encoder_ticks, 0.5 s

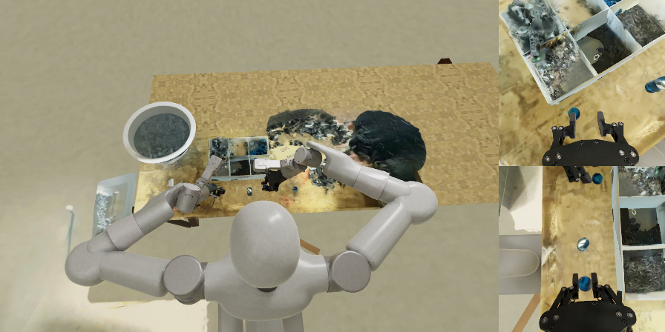R joints 102 49 -105 -107 60 37 45, 375 -36 76, -1 56 -83, 100 3 0, 19. L joints -84 73 89 -132 -119 44 42, 388 167 54, 50 -28 -82, -48 -87 0, 33. Camera -95 45 1158, 46 -2 -89, -5 -100 -1
3212,2607,859,827,2736,2466,2559,19,1094,2877,3058,550,692,2549,2526,33

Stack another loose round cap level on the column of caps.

3204,2590,872,822,2763,2486,2524,6,1100,2885,3063,541,669,2516,2571,33
